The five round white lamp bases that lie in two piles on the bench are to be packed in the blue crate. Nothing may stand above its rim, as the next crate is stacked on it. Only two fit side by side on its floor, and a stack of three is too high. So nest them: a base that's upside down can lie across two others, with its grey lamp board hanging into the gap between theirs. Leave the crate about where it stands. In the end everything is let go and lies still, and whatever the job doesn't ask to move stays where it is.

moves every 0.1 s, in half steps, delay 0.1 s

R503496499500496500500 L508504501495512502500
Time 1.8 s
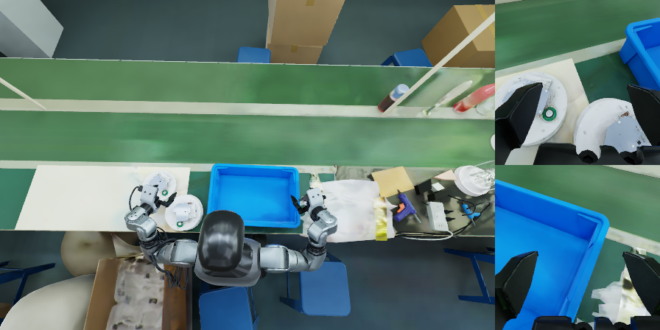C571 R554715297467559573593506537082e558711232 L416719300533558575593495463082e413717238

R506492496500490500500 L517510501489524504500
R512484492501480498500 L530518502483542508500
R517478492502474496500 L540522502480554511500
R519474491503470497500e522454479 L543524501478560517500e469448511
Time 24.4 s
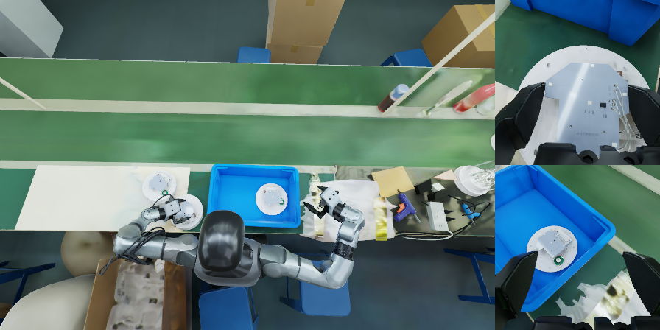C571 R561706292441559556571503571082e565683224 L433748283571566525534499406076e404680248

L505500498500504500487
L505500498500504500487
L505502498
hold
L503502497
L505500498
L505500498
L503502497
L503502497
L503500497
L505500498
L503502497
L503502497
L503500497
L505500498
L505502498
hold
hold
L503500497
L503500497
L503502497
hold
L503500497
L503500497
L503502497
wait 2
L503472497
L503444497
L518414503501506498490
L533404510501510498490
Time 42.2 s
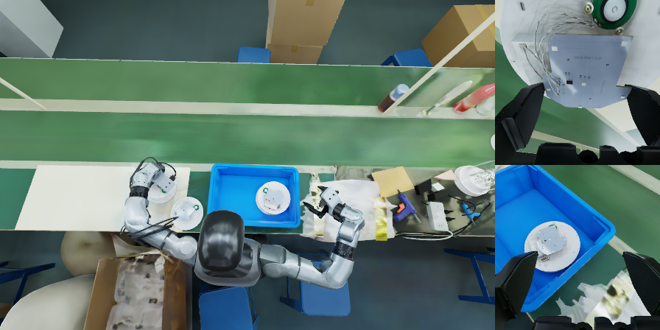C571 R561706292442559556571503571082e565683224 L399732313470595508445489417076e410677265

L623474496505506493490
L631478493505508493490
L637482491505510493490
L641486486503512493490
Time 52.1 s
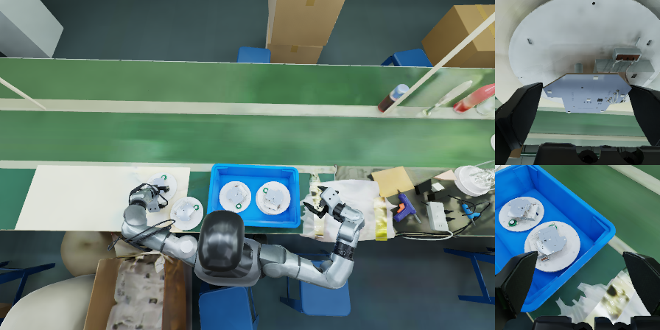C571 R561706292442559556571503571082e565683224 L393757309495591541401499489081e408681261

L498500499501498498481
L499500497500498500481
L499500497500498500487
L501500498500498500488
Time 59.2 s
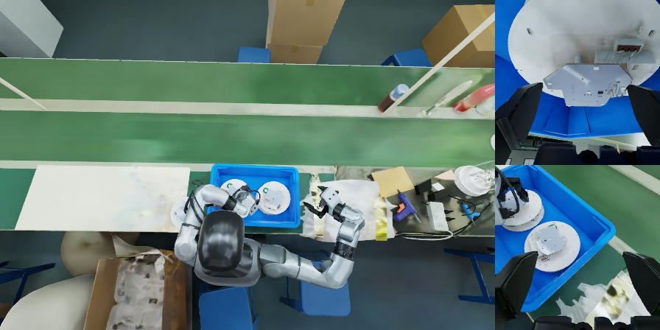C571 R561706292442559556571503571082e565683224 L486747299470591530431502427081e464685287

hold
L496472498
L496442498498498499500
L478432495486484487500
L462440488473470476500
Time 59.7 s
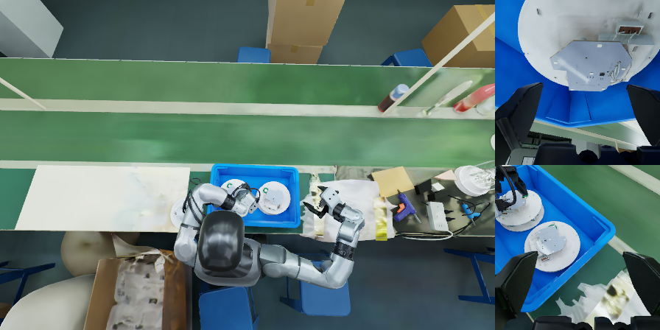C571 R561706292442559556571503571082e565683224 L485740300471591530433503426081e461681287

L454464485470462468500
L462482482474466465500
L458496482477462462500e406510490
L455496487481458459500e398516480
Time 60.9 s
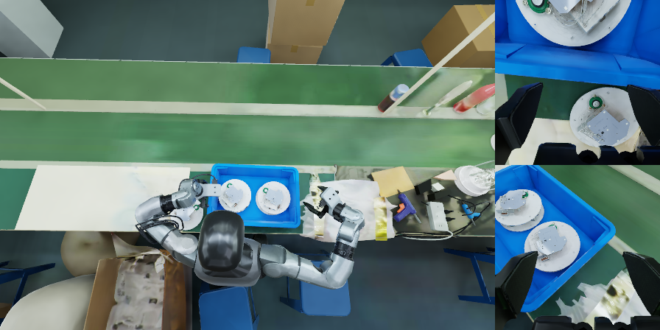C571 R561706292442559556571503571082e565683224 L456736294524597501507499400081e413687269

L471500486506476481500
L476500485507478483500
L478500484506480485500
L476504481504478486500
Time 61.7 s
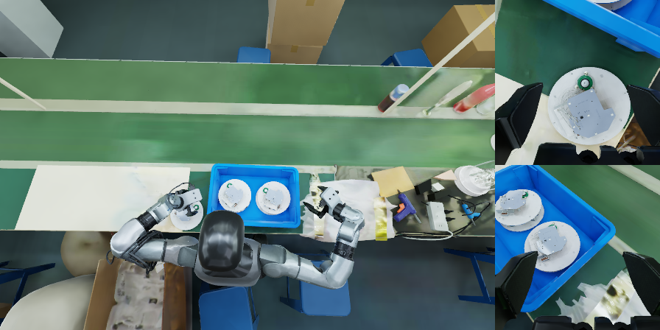C571 R561706292442559556571503571082e565683224 L441738288533593516539502408081e407672246

L458526460498468488500
L450528455498464490500
L442534453494460493500
L459534458491474496500
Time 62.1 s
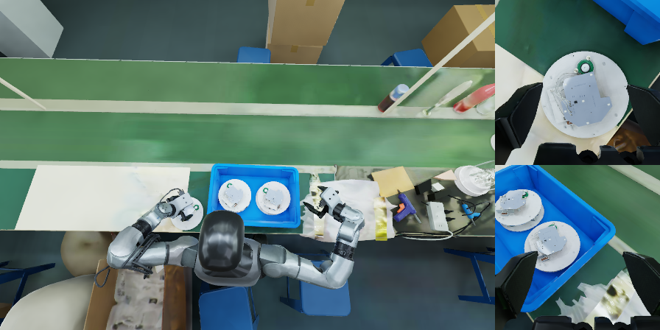C571 R561706292442559556571503571082e565683224 L434740285535590526555504416081e410665240

L470536452482484501500e495516481
L486520468488494502500e498508490
L493510482493498501500
L492512477490498502500
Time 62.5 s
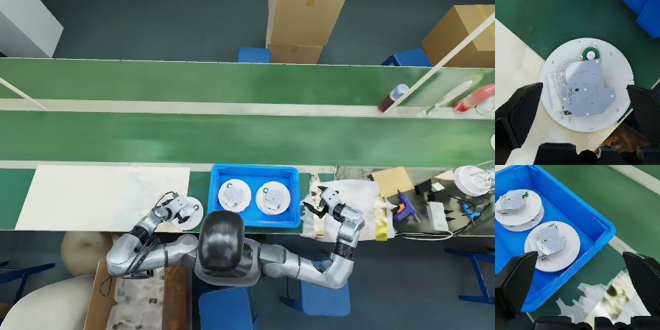C571 R561706292442559556571503571082e565683224 L430743282533590528562502421081e408668236

L496508485493498501500
L497506486494498499500
L498506488
L498506488
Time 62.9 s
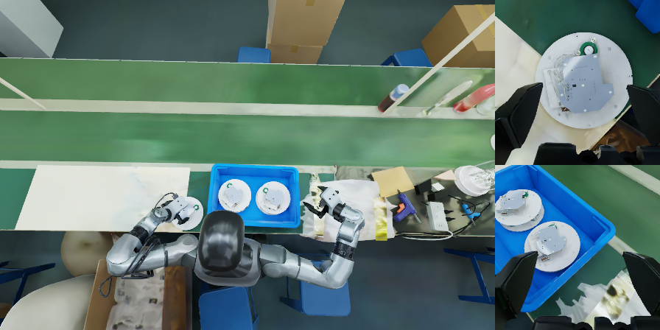C571 R561706292442559556571503571082e565683224 L429744281532591526562500422081e408668236

L498506488
L498506488
L498506488
L498506488
L498506488
L498504488
L497504492
L499504493
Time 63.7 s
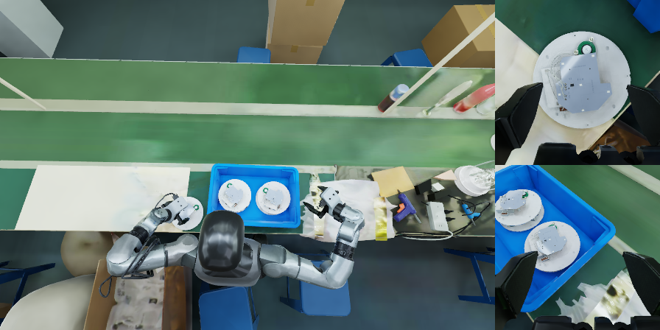C571 R561706292442559556571503571082e565683224 L429744280533591525562499422081e408668236

L499504493
L499502493
L499502493
L499504493
L499504493
L499504493
L499504493
L499502493
L498502495
L498502495
L495520496502502496500
L491540496507506490500
L484548491513500484500
L478546486517492481500
L478526475517478481500
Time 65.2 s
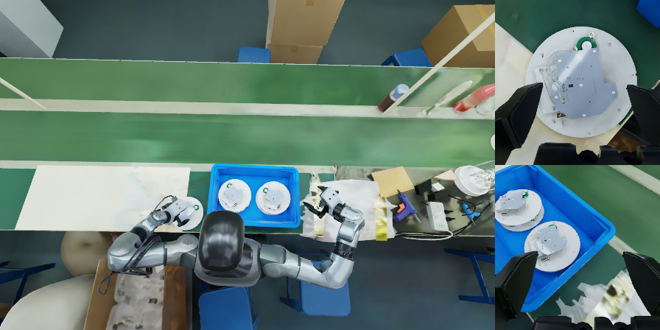C571 R561706292442559556571503571082e565683224 L428750279539587529561498421081e407670239

L480510470517468481500
L490504478513470484500
L498508490509478489500
L507514503504486495500
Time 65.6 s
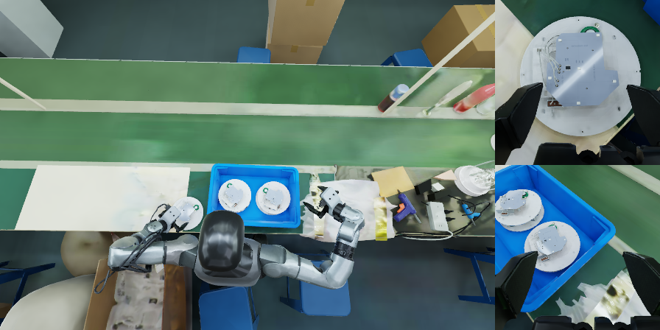C571 R561706292442559556571503571082e565683224 L426753276543579543571499430081e406673240

L508518506501492498500
L511520509
L512524507494498499500
L506522496491498501500
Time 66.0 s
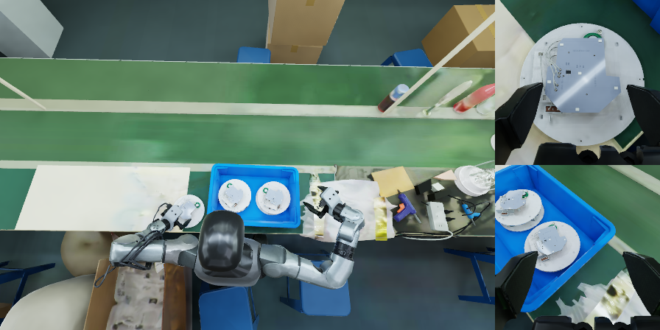C571 R561706292442559556571503571082e565683224 L428754280543575549574502433081e405675242

L501522487490498502500
L498520480488498502481
L498518480488498503481
L501518477487500501488
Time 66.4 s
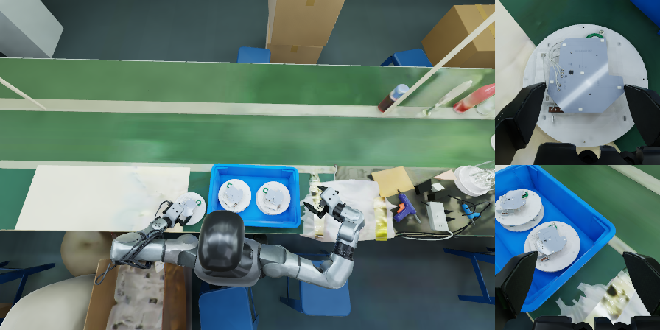C571 R561706292442559556571503571082e565683224 L429754283543574552575504433075e405676244

L502518475487500501488
L499518476487500501488
L499518476487500501490
L499518476487500501490
L500518474487500501490
L500518474487500501490
L500518474487500501490
L500518474487500501490
L499518476487500499490
L499518476487500499490
L500508485493500501490
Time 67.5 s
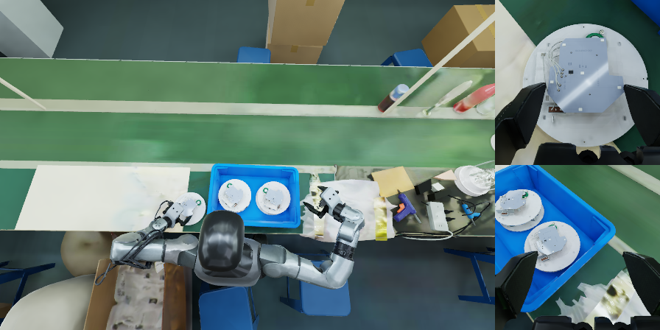C571 R561706292442559556571503571082e565683224 L429754283542575551575503433075e405676243

L501500494499500502490
L499502493497500501514
L496504489496500500508
L494506489495500502506
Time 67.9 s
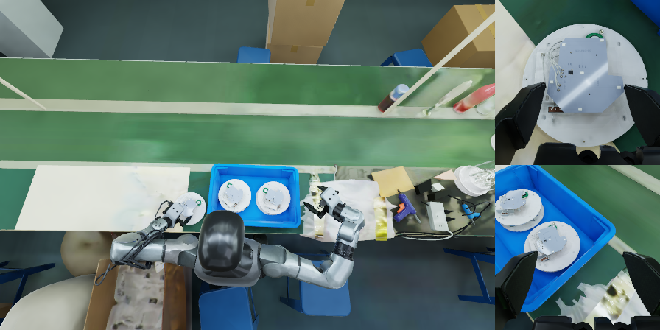C571 R561706292442559556571503571082e565683224 L429754283543575551575503433078e405676243

L496506489
L496506489
L493506491
L492502488488494502500
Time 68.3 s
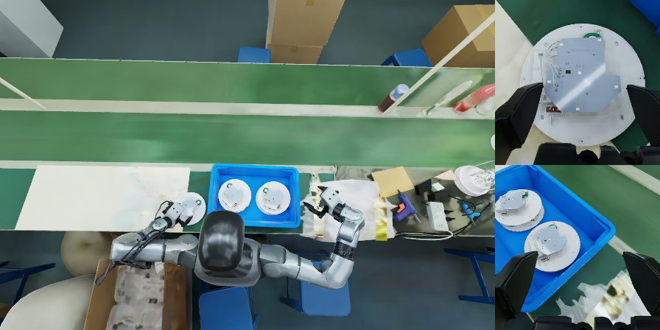C571 R561706292442559556571503571082e565683224 L429754282543575551574503433081e405676243

L490500487480492502500
L494500489483492499500
L501500494490496498500
L501502494
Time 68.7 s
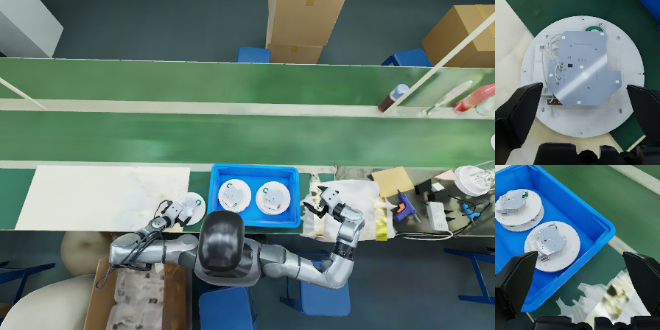C571 R561706292442559556571503571082e565683224 L428754281540579546576499435081e405674242

L501502494
L500502496
L500500496
L500500496
L500500496
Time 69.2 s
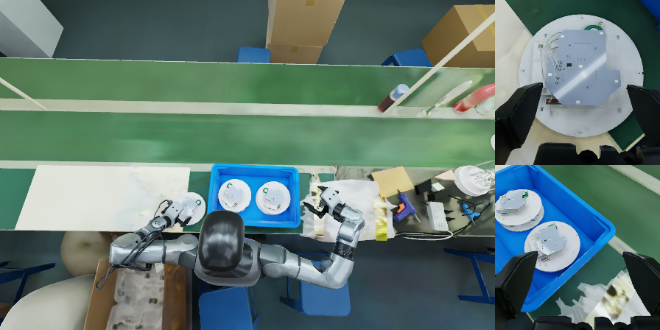C571 R561706292442559556571503571082e565683224 L428754281540579545576499435081e405674242

L500502496
L500502496
L500502496
L500500496
L500502496
L500502496
L500502496
L500502496
L500502496
L500502496
L500502496
L500502496
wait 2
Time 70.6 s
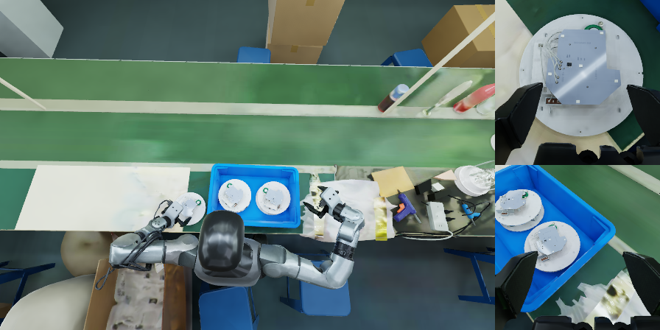C571 R561706292442559556571503571082e565683224 L428754281540579545576498435081e405674242

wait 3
L501500503503498499500
L502502505
L507506509
L508508512
L507508514
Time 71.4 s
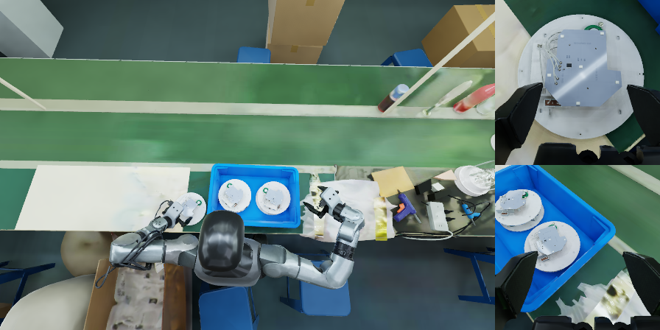C571 R561706292442559556571503571082e565683224 L429755281541579546577497436081e405675242

L506508516
L507506518
L506508518
L503504514
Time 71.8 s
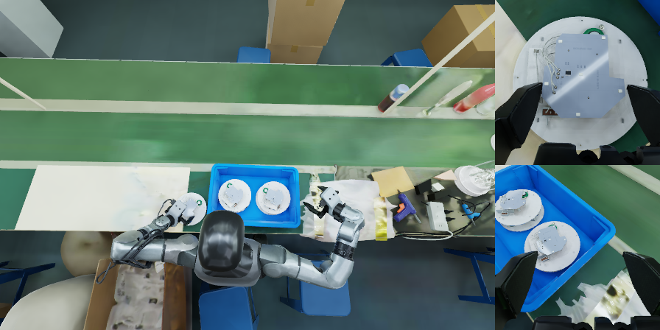C571 R561706292442559556571503571082e565683224 L431756283541579546577497436081e405677244

L499502508
L497502503502500501481
L497502503502500501481
L499502502500500500487
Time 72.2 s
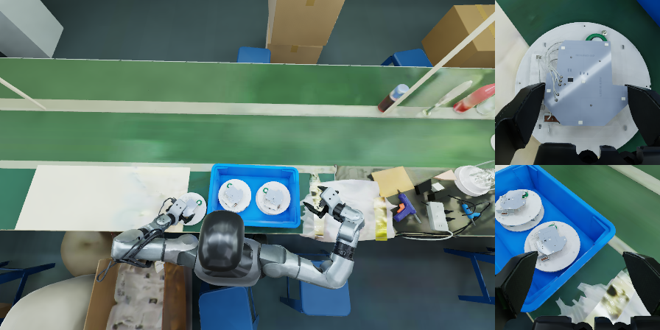C571 R561706292442559556571503571082e565683224 L431756284541578547577498436076e405677245

L500502500499500502487
L500502500499500502487
hold
hold
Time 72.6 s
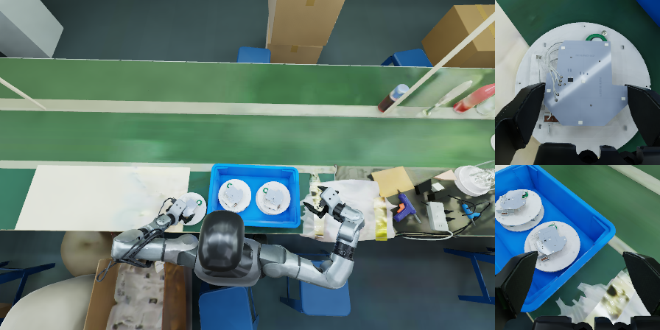C571 R561706292442559556571503571082e565683224 L431756285541578547577498436075e405677245

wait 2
L491482520
L485464539
L480440557513506506490
L483426565527514509490
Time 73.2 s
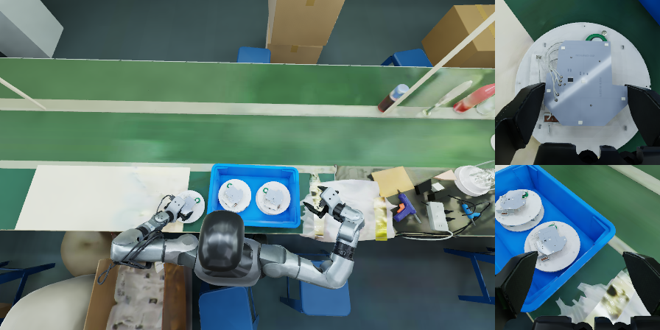C571 R561706292442559556571503571082e565683224 L429754287539579546577498437075e405676244

L489430552543522516490
L497438542554528521490
Re499486497 L502446531561532524490
Re499484497 L504452521561532524490
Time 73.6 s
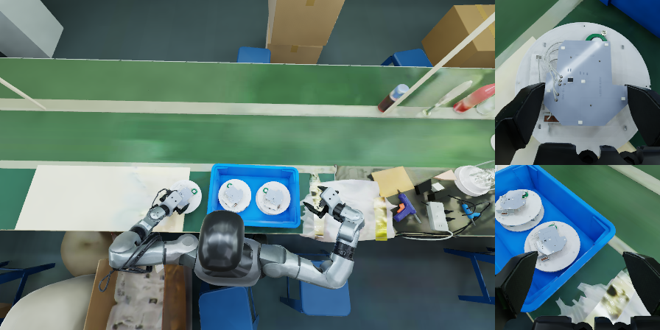C571 R561706292442559555571504571082e565683224 L427742296539570560569521431075e406673240

R499496502 L504456517561532526490
R500492504 L507458514560532523490
R501496503 L511460511560532523490
L511458509560532523490
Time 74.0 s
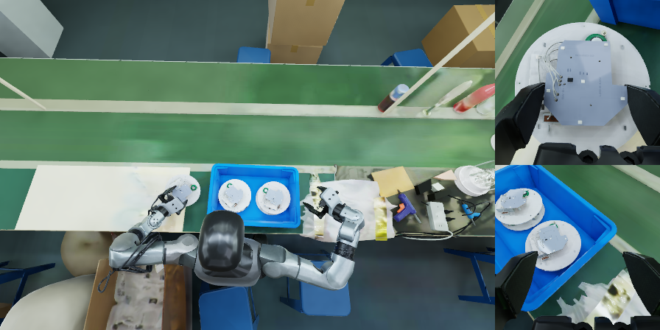C571 R561707292441559555571504571082e565681224 L427735299541552575551555434075e406673240

L512460507559532525490
L512462507558534527490
L515462506558534527490
Re498486499 L515464506556534526490
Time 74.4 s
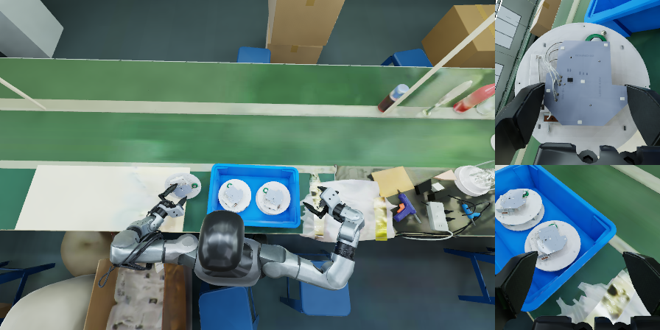C571 R561706292441559555571504571082e565681224 L429729301550531581529582451075e405675243

R475498502499492508460e500486504 L517466505555532528490
R449494507499484517460 L519466506556532531490
R415494509498472530466 L524464506556534531490
R395498507496466535485 L525466507556536531490
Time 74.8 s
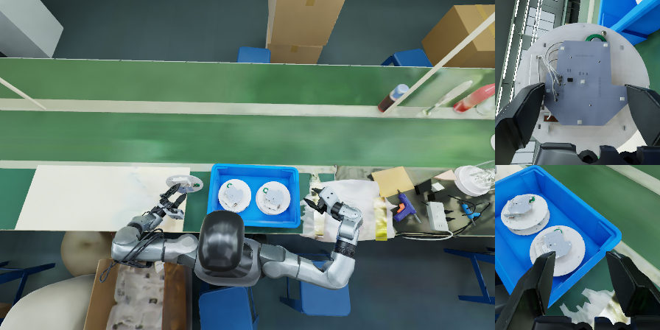C571 R556706293435556552567508574043e565679226 L433723302561514578507597476075e405677245

R384498507494462539494 L528468506556536531490
R381500503492462540500 L533470505556534533490
R384500502490462539500 L538470503556534533490
R385504499485462539500 L542472503553534534490
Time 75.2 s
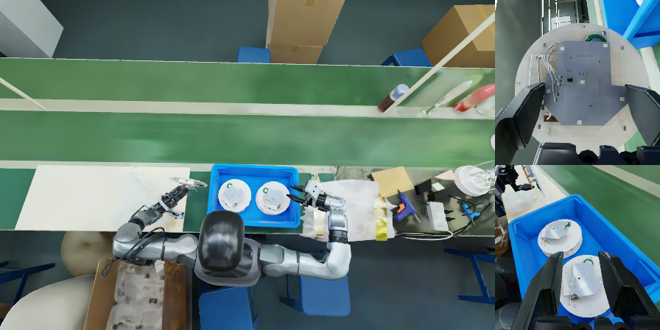C571 R536703296415540534544520587032e566679233 L438719302575504566487599508075e405678247

R389508496480462537500 L552474501552536535490
R391516490473462532500 L557476498551536537490
R390526483467460525500 L566482498549536538490
R390522483471458518500 L571486496549534538490
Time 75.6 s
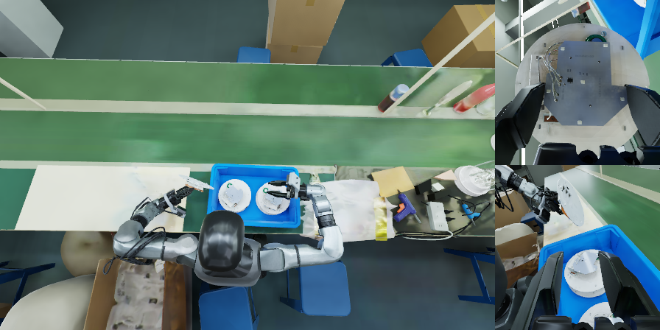C571 R515700297402519510516531594032e565685245 L446716301586505551472588539075e405678248

R389512485474456515500 L574486495549534538490
R391506486475456513500 L574486495549534538490
R396506488476458511500 L567486496546534535490
R401504488477458512500 L563486496542530533490
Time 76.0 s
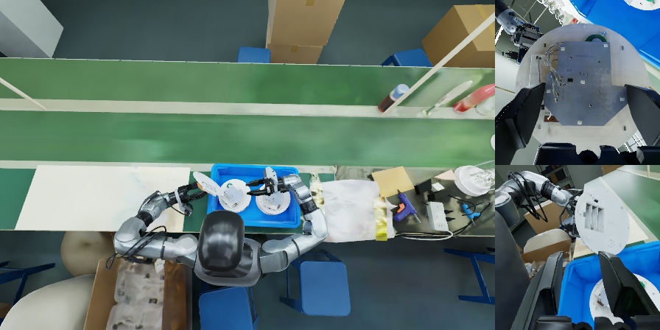C571 R495701295402506482486544589032e559695260 L459715300592514536465567565075e405678250

R425504492483468508500 L542488498532522522490
R449504493489478504500 L529488499522514514490
R476504494496488498500 L514492504512508507490
R487500494501492498500 L509490504509504504490
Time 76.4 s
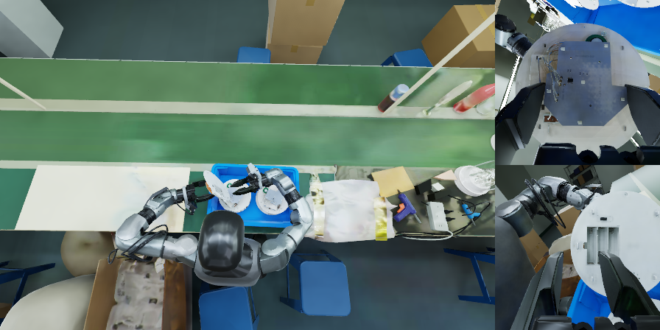C571 R483701295406497466469551580032e550700270 L465715299594521527466552578075e405678252

R493498495503494499500 L505490504506502501490
R493496495 L503490503506502501490
R492494492503494499500 L503490503506502501490
R492494492503494499500 L503490503506502501490
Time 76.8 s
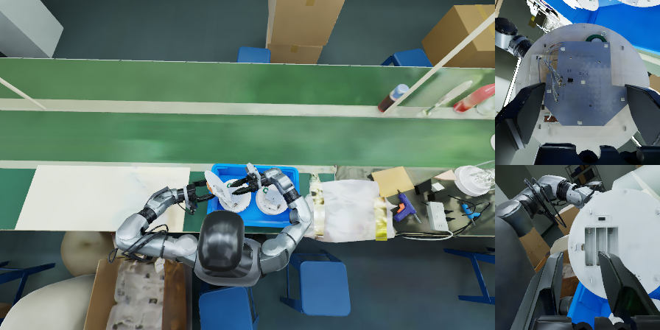C571 R482702295406497465469552579032e549700270 L466715299594522527466551579075e405678252

R492494492503494499500 L503490503506502501490
R492494492503494499500 L502490505506502501490
R492494492503494499500 L502490505506502501490
R492494492504494500500 L501492503
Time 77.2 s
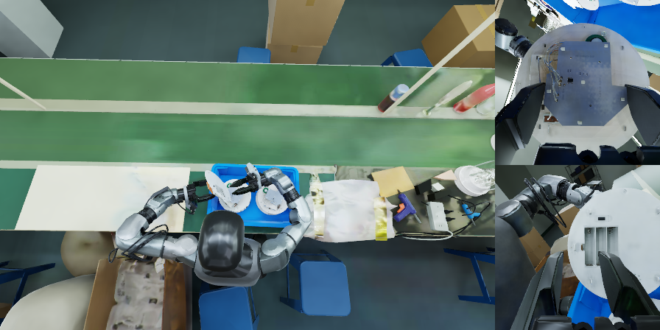C571 R482702295406497465469553579032e549700270 L466715299594522527466550579075e405678252

R492494492504494502500 L501492503
R492494492504496502500 L501492503
R492494492 L501492503
R492496492 L501494503
R494494493503494499500 L501494503
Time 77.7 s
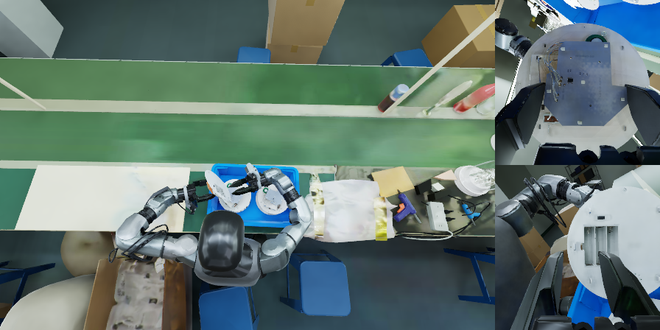C571 R482702295406497465469553579032e549700270 L466715299594522527466550580075e405678252

R494494493503494499500 L501496503
R494494493503494499500 L501496503
R493494495 L501496503
R493494495 L501496503
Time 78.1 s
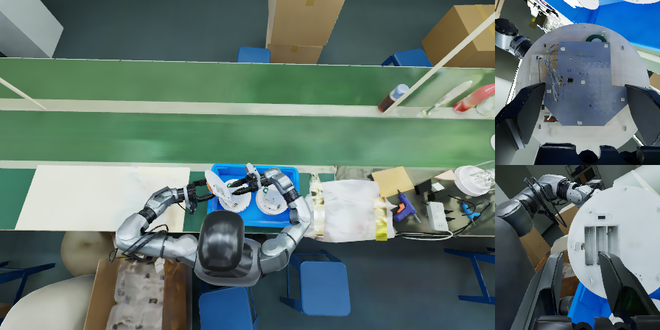C571 R482702295406497465469553579032e549700270 L466715299594522527466550580075e405678252

R494494493 L501496503
R492496492504496502500 L499496502
R492496492
R492494492504494502500
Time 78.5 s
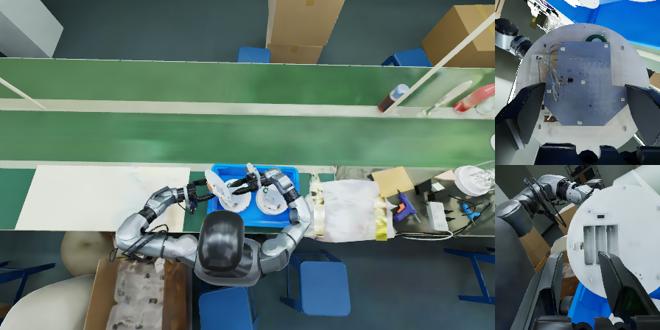C571 R482702295406497465469553579032e549700270 L466714300594521526466549580075e405678252

R492492492504494500500
R494494493504494500500
R494494493503496499500
R494494493
R480492485505494504500
R466492477509492510500
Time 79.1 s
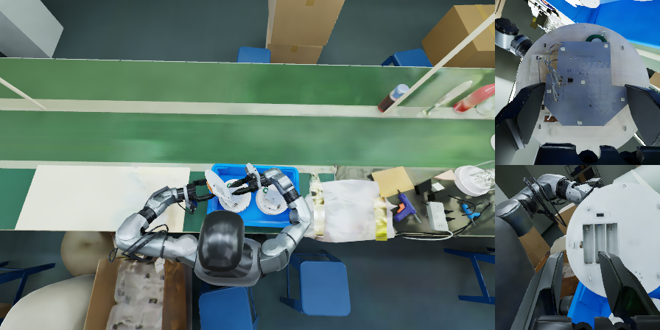C571 R482702294406497465469553579032e548701270 L466714300594521526467549581075e405678252

R459492474510492513500
R459492474510494513500
R465494476508496508500
R468496478507496505500
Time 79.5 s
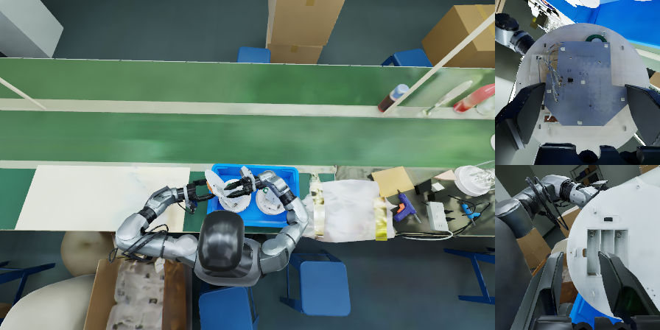C571 R476702291407493464465549580032e547704270 L466714300594521526467549581075e405678252

R472496479506494502500
R472496479504494502500
R479498482504494500500
R487498484503494499500
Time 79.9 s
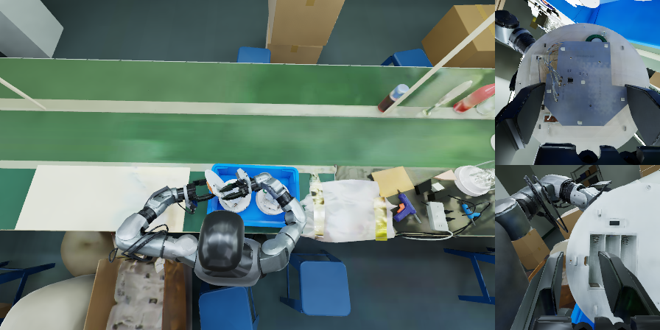C571 R473702290407492464465547581032e545705270 L466714300594521526467549581075e405678252

R490498487502494501477
R492498488502494501477
R493498491502496501488
R493498491503496499488
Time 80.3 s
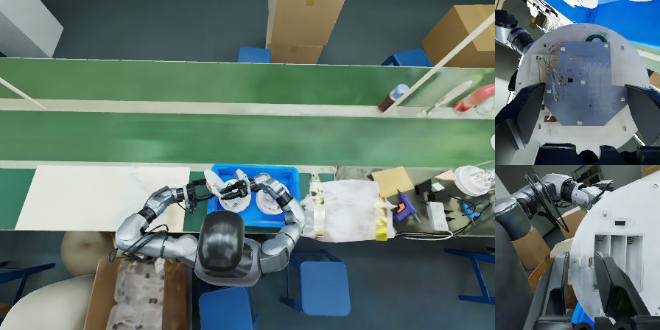C571 R472702289407492463464547581022e545706270 L466714300594522527466549580075e405678252

R493498491503496499488
R493496491
R493496491503494499490
R493496491503494499490
R493498491
R493498491
R493498491
R493498491
R493498491
R493498491
R494496489503496499514
R495496487502496501506
R496494489
R498494495 L497502503
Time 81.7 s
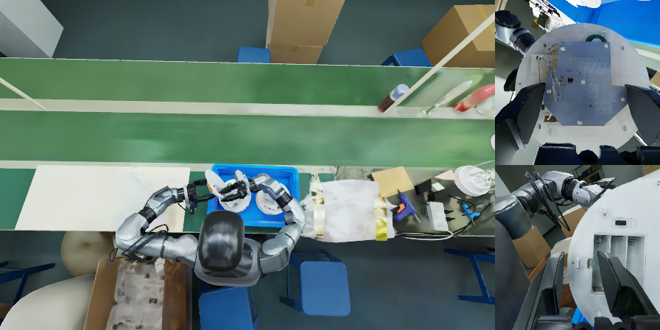C571 R472703288408493462464547580029e545706270 L466714299594521526467549581075e405678252

R499496497502498501481 L497502503
R499496497502498501482 L497502503
R499496497502498501488
R499496497502498501488
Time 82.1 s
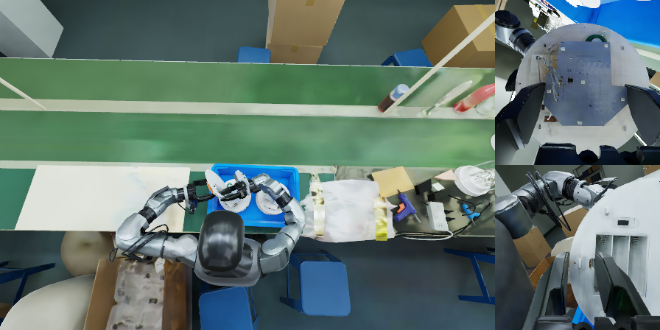C571 R472703288408493462463547580023e545706270 L466714299594521526467548581075e405678252

R499496497502498501488
R499496497
R499496497
R499496497
R499496497
R499496497
R499498497
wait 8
L500502500500500500514
L500500500500500500507
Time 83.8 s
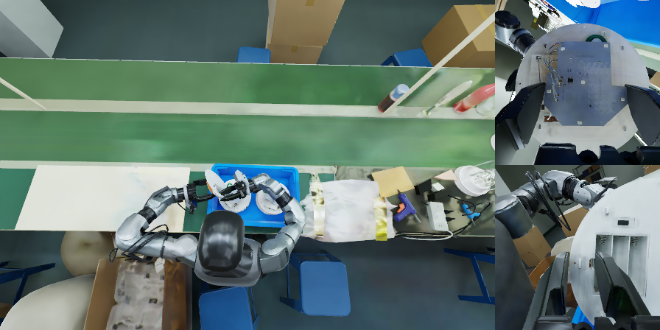C571 R472702288408493462463547581023e545705270 L466714299594521526467548581076e405678252

L500500500500500500505
hold
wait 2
L487506490
L470514478
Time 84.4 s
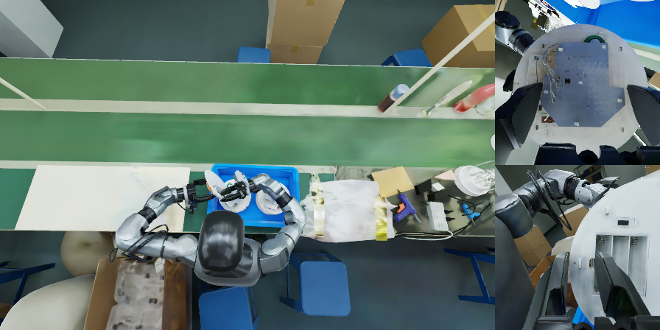C571 R472702287408493461463546580023e545705270 L466714299594522526467549581081e405678252

L455508474491502505500
L447494477484506513500
R522496514502502494490 L451476483472510519500
R543494523506502492490 L456466490466512523500
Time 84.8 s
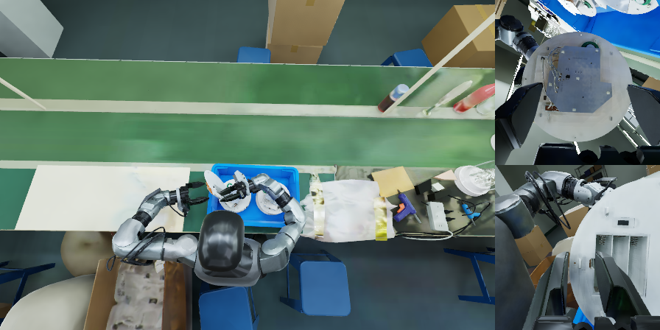C571 R472702287408493460462546580023e546705270 L458714296593527524465552578081e405676247

R556508517516500478490 L459464493465510522500
R556526507523500466490 L459466495466508523500
R553540494531498459490 L469476496475506518500
R549542488531496459490 L477484497482502512500
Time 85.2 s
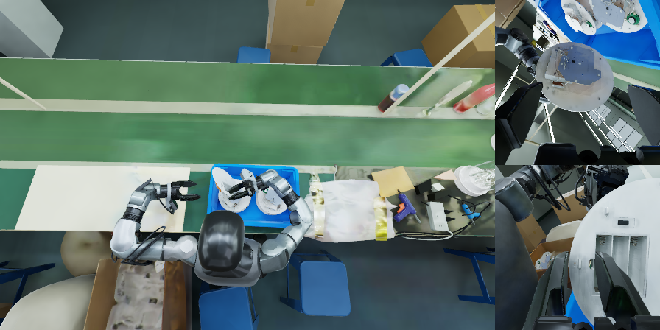C571 R481703289409509460467542585023e550699269 L451708295590542512462561569081e405675247

R547546487532496457490 L488492497491500505500
R549546488532498457490 L496496500
R549548488532498457490
R550546491532498457490
